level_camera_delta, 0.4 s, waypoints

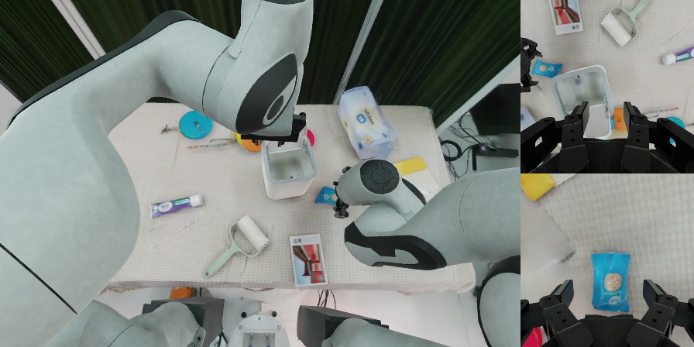R 243 814 268, 5 98 21, -21 21 -95, 78. L 20 529 300, 0 100 0, -100 0 6, 41. Camera 874, 0 92 38, 100 0 0

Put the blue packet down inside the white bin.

R495530506498498501499 L500500500500500500501
